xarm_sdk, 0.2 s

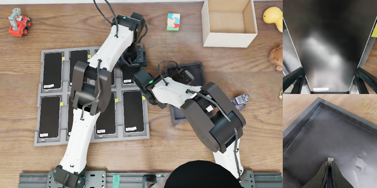R 346 -122 19, 44 -56 -70, -79 -61 0, 8. L 431 70 20, -12 0 -99, 6 -100 0, 76. Camera 18 15 885, 33 1 -94, 0 -100 -2
right.set_servo_cartesian([345.7, -122.5, 19.3, -179.9, -45.5, -52.1])
right.set_gripper_position(70)
left.set_servo_cartesian([430.5, 69.8, 20.1, -179.8, 6.7, 3.5])
left.set_gripper_position(701)

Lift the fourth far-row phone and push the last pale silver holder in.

right.set_servo_cartesian([345.1, -125.2, 28.6, -180.7, -44.6, -51.2])
right.set_gripper_position(0)
left.set_servo_cartesian([431.7, 68.7, 29.0, -179.9, 6.4, 3.5])
left.set_gripper_position(558)
